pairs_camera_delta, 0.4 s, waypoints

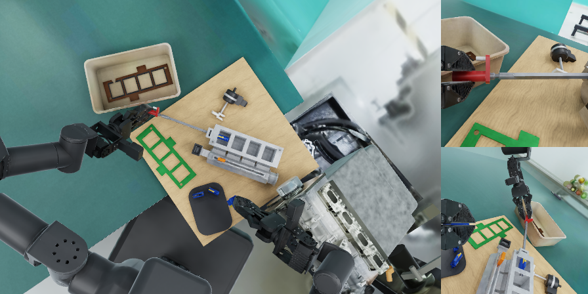R 56 161 1268, -68 -49 54, 69 -18 70, 4. L -247 -124 1444, 55 -47 69, -24 70 67, 16. Camera 1532, 0 -5 -100

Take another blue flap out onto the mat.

R: position x=-6 y=+32 z=+39 rotation rx=-23.3 ry=+12.5 rz=+0.1 grip=-4 | L: position x=+0 y=+0 z=+0 rotation rx=+0.1 ry=+0.0 rz=+0.0 grip=-16
